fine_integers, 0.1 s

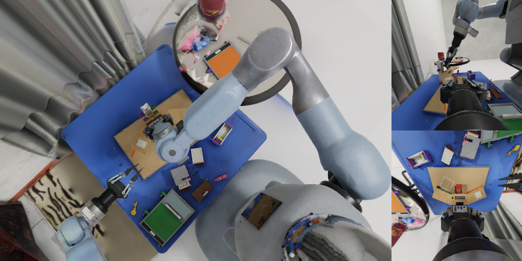R 509 2 204, 47 -8 -88, 19 98 1, 64. L 441 161 180, 0 -98 -21, -100 2 -8, 20. Camera 267 52 1304, 10 -11 -99, -73 -69 0
50916,221,20351,2556,26351,-553,6371,44062,16128,17986,13138,-14300,11523,1967

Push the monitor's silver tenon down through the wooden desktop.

52099,-148,20067,2550,26318,-643,2300,44039,16106,17990,13147,-14311,11522,1934
